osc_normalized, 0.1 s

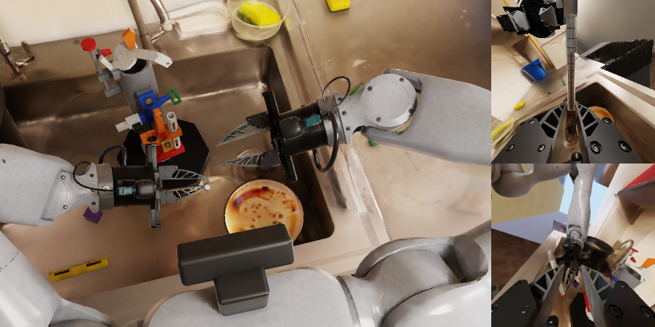R 289 -27 415, 3 97 -24, 94 5 33, 26. L 303 19 292, 1 -96 -28, -88 13 -47, 11. Camera -71 19 1115, 43 -9 -90, -21 -98 0

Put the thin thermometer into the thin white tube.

[0.000, 0.000, 0.000, 0.000, 0.000, 0.000, 0.38, 0.013, -0.004, 0.006, -0.006, 0.019, 0.029, 1.00]
